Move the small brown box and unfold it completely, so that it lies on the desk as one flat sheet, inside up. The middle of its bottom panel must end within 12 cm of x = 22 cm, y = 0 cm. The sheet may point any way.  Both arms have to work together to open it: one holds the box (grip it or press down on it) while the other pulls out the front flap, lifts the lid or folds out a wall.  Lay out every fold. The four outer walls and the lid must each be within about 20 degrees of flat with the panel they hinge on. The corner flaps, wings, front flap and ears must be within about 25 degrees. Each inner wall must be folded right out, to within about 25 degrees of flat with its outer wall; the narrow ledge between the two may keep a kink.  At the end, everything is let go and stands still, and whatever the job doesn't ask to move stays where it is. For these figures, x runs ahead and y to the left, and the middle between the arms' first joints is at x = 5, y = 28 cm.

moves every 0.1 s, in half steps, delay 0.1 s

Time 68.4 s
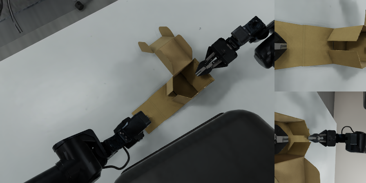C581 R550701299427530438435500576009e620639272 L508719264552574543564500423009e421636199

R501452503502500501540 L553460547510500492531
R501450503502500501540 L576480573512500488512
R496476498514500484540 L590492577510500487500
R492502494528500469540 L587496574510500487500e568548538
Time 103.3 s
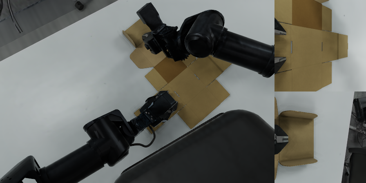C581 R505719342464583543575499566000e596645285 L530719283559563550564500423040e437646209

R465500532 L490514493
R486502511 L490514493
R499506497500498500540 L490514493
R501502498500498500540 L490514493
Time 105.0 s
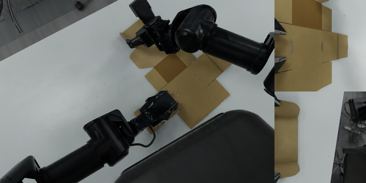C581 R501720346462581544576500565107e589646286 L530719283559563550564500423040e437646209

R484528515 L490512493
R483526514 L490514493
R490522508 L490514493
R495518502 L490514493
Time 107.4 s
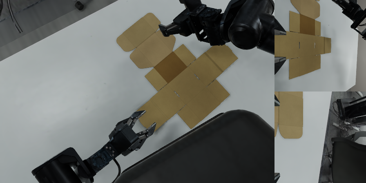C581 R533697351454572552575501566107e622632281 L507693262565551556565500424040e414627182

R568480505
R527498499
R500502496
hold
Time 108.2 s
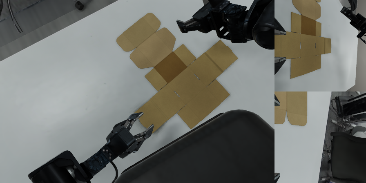C581 R541695352455572553576500565107e630624279 L507692262566551556565500424040e414626180

hold
hold
hold
hold
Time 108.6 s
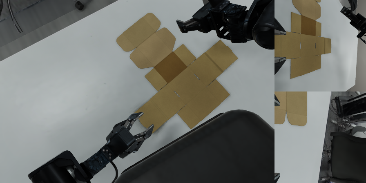C581 R541695352455571553576500565107e630624279 L507692262566551556565500424040e414626180

hold
hold
hold
hold
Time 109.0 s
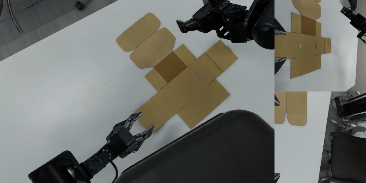C581 R541695352455571553576500565107e630624279 L507692262566551556565500424040e414626180

done
